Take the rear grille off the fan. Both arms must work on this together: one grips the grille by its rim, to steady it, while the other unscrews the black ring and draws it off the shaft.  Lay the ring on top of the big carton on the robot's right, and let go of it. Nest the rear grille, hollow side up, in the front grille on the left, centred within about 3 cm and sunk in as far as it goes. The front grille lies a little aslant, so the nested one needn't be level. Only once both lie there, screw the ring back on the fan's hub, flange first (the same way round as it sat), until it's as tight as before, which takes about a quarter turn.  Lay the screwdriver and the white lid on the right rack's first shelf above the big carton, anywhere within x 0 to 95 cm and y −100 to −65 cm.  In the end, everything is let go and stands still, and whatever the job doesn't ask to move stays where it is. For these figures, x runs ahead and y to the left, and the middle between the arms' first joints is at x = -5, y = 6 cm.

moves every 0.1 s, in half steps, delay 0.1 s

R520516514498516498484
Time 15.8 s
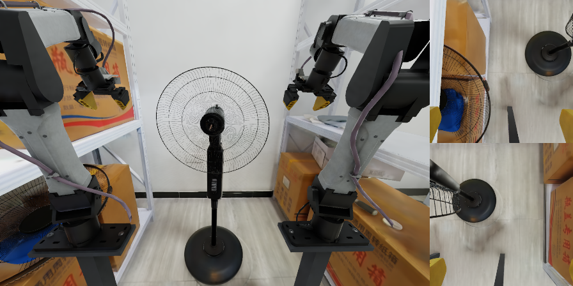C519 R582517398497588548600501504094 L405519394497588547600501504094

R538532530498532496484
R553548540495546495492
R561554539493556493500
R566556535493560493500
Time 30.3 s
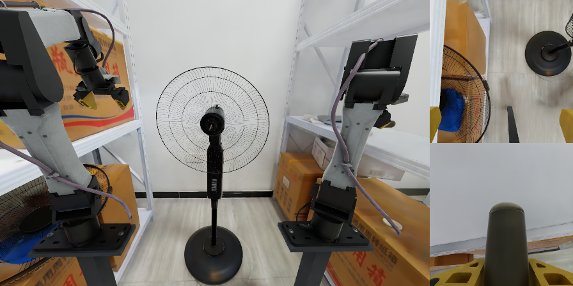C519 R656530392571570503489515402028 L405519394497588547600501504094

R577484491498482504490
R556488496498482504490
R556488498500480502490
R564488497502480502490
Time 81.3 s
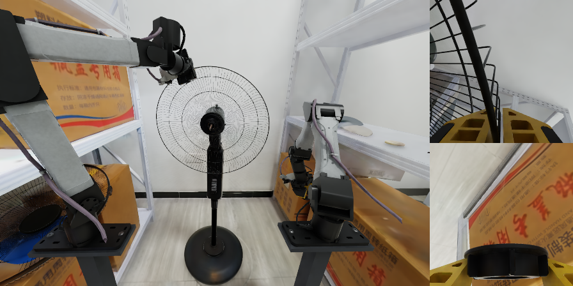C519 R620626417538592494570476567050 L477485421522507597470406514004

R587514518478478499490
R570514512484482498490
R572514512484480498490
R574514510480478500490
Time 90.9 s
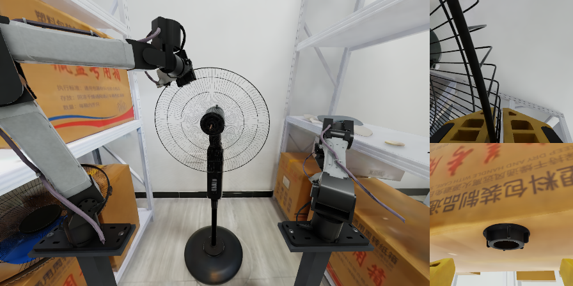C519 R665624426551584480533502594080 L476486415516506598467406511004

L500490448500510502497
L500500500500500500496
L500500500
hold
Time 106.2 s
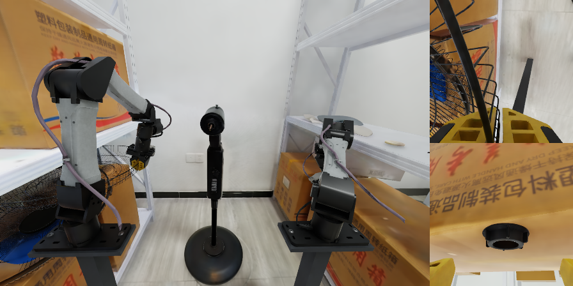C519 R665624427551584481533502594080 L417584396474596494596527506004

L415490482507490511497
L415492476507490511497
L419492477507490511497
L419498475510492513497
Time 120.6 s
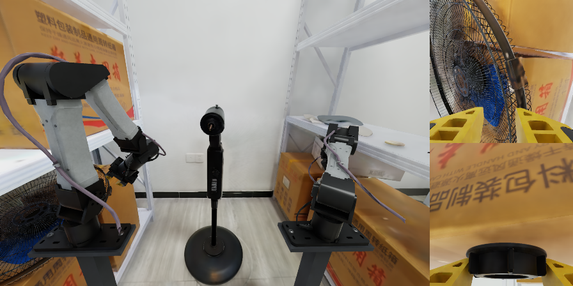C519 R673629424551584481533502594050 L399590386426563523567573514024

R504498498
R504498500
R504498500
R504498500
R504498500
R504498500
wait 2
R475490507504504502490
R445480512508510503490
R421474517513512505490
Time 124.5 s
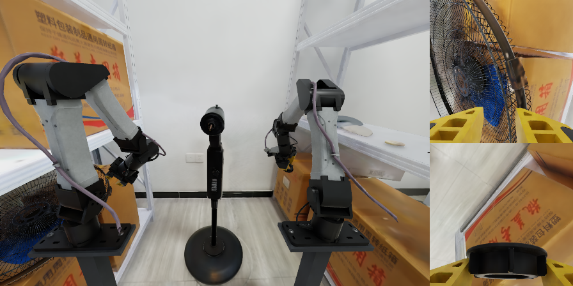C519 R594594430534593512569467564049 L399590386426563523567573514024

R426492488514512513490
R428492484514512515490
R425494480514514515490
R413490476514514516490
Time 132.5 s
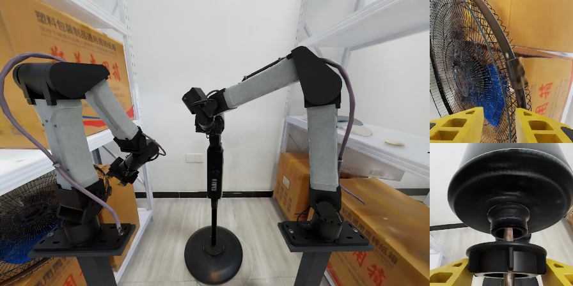C519 R496542418506541591600502492049 L399590386426563523567573514024

R500502504
hold
hold
hold
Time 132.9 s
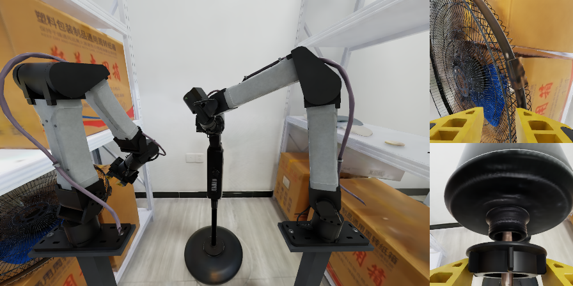C519 R496542418506542591600502493049 L399590386426563523567573514024

hold
R507498505
R509496509
R509498511
R507498507
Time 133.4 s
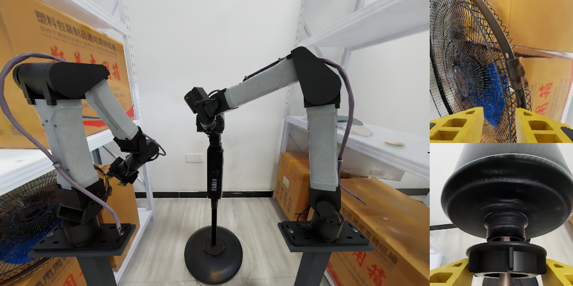C519 R497542420506541591600502492049 L399590386426563523567573514024

R503498506
R500498504
R501498506
R499498508
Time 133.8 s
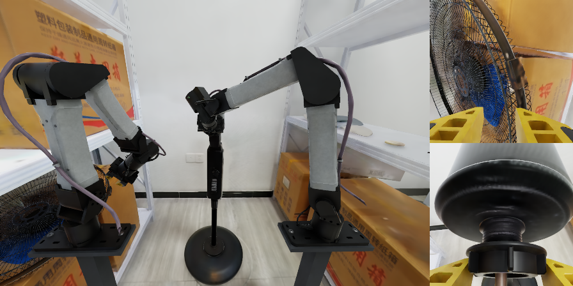C519 R498541421506542591600502492049 L399590386426563523567573514024

R497498510
R497500510
R500500514
R502500516
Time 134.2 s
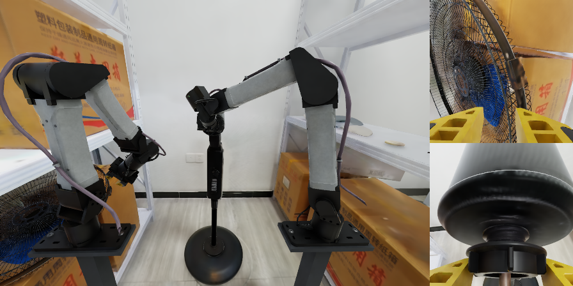C519 R497541423506541591600503493049 L399590386426563523567573514024

R501502512
R499502510
R499502512
R501502510
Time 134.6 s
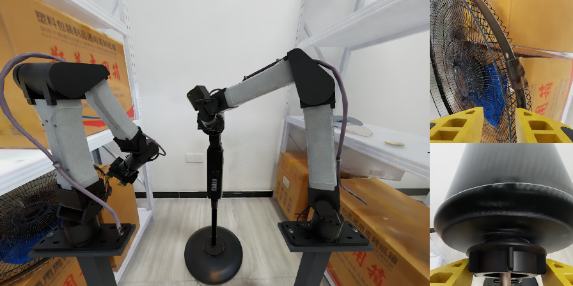C519 R497540425506541591600502492049 L399590386426563523567573514024

R501502508
R501502506
R501502506
R501502506
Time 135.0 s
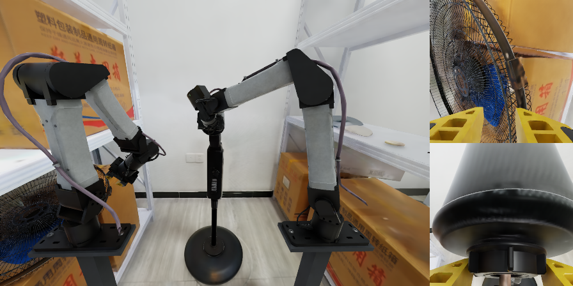C519 R497540425506541591600501493049 L399590386426563523567573514024

R501502506
R501502506
R501502506
R501502506
R501502506
R501502506
R500502504502498516490
R500500504501494528490
R502502502503492540490
R508502499499492546490
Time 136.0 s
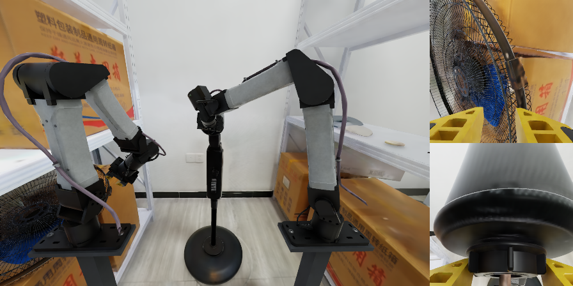C519 R496540426501539592599510495049 L399590386426563523567573514024

R510502499500492548490
R508502499500492548490
R508502499500492548490
R508502499498490549490
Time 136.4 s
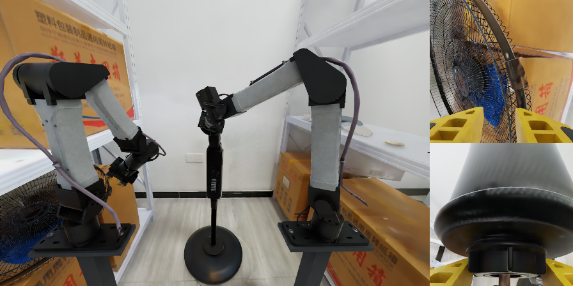C519 R496540426489536593595532499049 L399590386426563523567573514024

R508502499498490551490
R508502497498490551490
R508502497498490551490
R508504497498490549490
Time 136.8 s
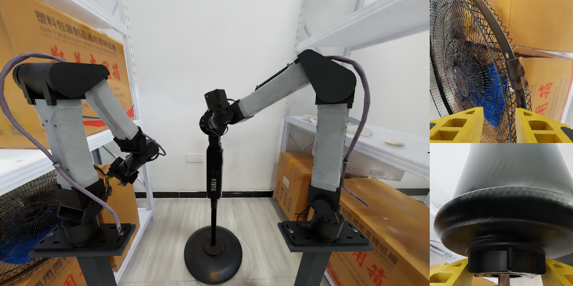C519 R496541426477530592584554503049 L399590386426563523567573514024

R508504497498490549490
R508504497498490549490
R508504497497490547490
R508502497497490547490
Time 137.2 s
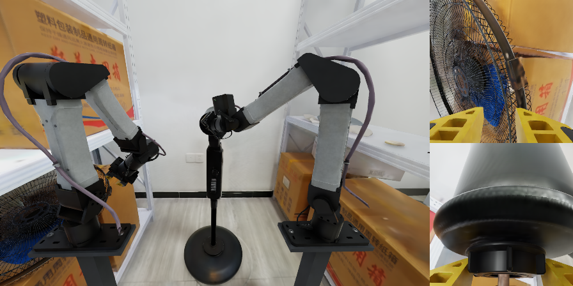C519 R496541426468523592571570507049 L399590386426563523567573514024

R508504497499490546490
R508504499499490546490
R508504497497492547490
R508504499497492547490
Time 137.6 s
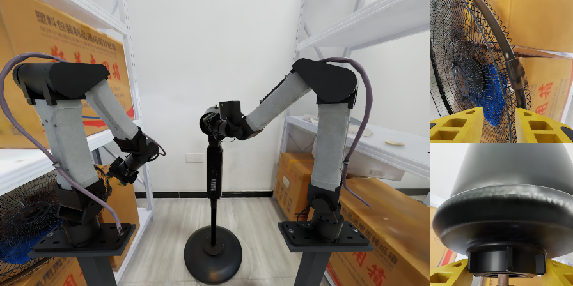C519 R496541426459512590550586512049 L399590386426563523567573514024

R508504499498490549490
R508504499498490549490
R508504499498490549490
R508504499498488549490
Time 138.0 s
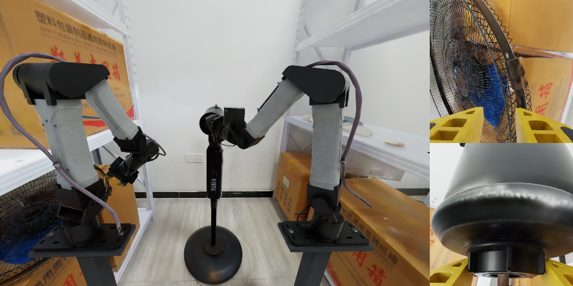C519 R496541426455501589531594514049 L399590386426563523567573514024

R508504499498488549490
R506504499498486549490
R508504499494488537490
R506504499493490525490
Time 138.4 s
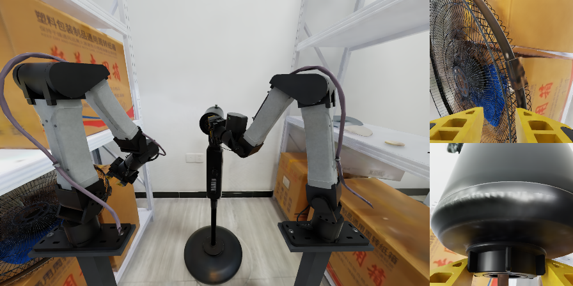C519 R496541426453488588509598518049 L399590386426563523567573514024

R506502499492492517490
R506502499492492517490
R506502499492492517490
R506502499492492517490
R508502499492492517490
R508502499492492517490
R504502500491494511535
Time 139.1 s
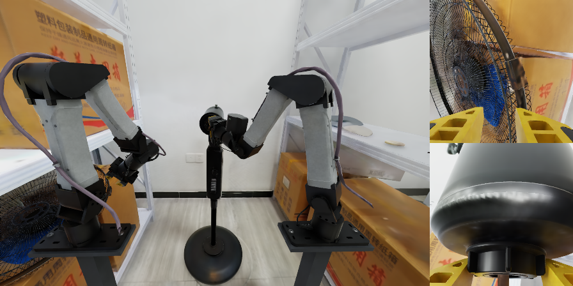C519 R496541426453488587509598518049 L399590386426563523567573514024

R500500500490496503535
R500500496492496503527
R492492485
R491488471500496500500
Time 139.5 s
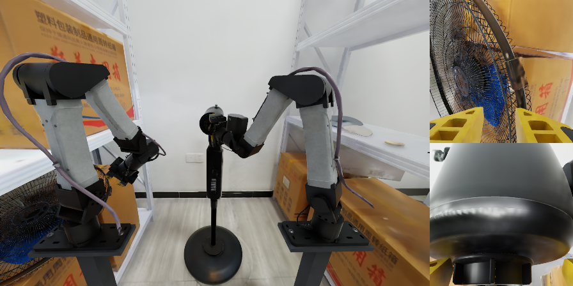C519 R497543427453492588509599514083 L399590386426563523567573514024

R491490459500496496500
R493492440500498486500
R491496425499500478500
R495502426499502476500
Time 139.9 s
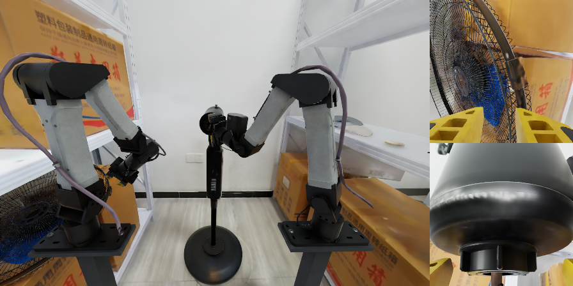C519 R496542424452494588512598514083 L399590386426563523567573514024

R501504437499504478500
R506508447500504480500
R506510451500504484500
R507508455500502486500
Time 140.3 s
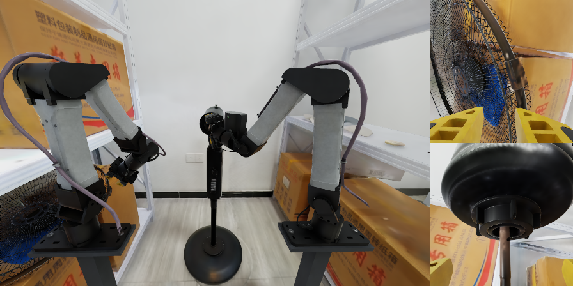C519 R495542417453498588522597513083 L399590386426563523567573514024

R507510457498502486500
R507508459498502486500
R505506459499500488500
R506508461499500488500
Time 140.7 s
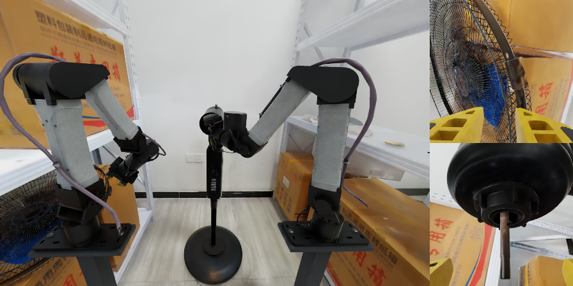C519 R495543414454501589527595513083 L399590386426563523567573514024

R506508465499500492500
R507508471499500494500
R507508473
R505508475
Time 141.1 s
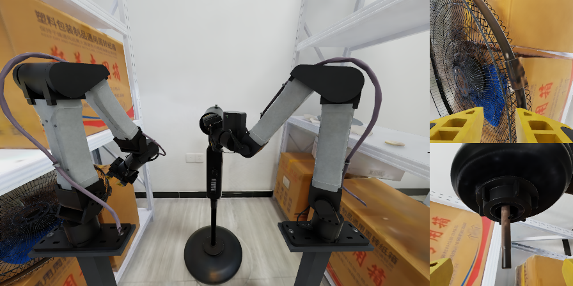C519 R495543413455502589529595513083 L399590386426563523567573514024

R505508473
R505508473
R504504481
R503500492
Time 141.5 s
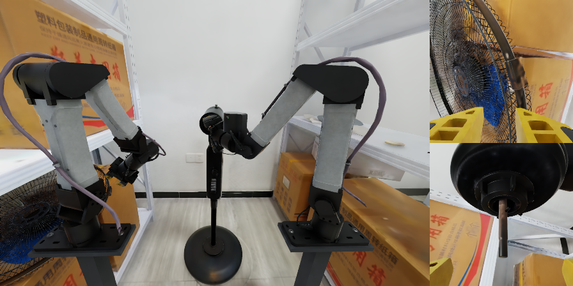C519 R495543410455502589530595513083 L399590386426563523567573514024

R502502496
R500504496
R500504498
hold
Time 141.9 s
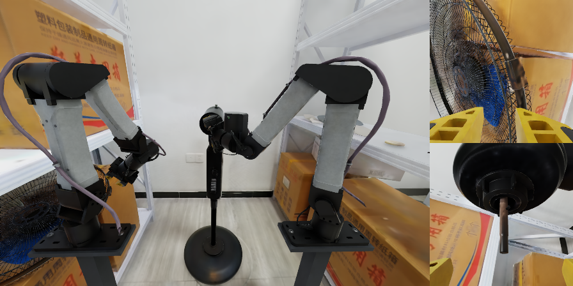C519 R495544409455503589531594513083 L399590386426563523567573514024

hold
hold
hold
hold
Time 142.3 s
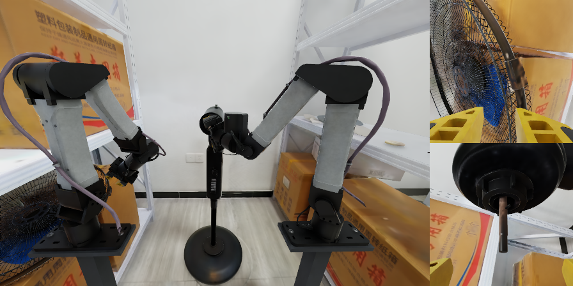C519 R495544409454503589531594513083 L399590386426563523567573514024

hold
hold
hold
hold
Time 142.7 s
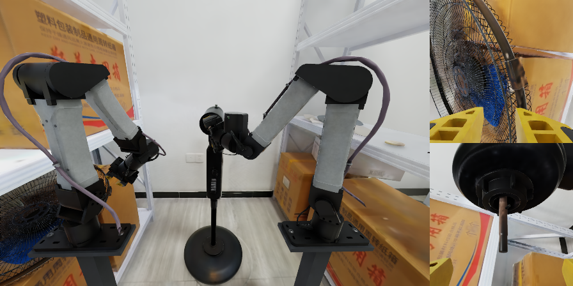C519 R495544409454503589531594513083 L399590386426563523567573514024

hold
hold
hold
hold
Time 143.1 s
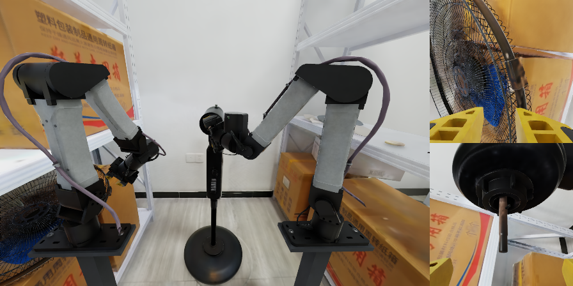C519 R495544409454503589531594513083 L399590386426563523567573514024

done
